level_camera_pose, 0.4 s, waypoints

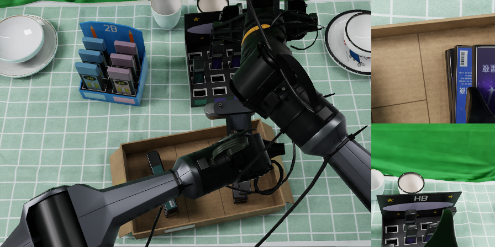R 116 522 418, 14 54 83, 98 -18 -4, 65. L 97 744 262, 9 94 34, 99 -11 4, 22. Camera 851, -1 92 39, 100 1 0
R529631354514554583598482496065 L524686316509594534599489504022

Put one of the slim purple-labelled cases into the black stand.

R529631355513554583598482496065 L525680326508586550595509469000
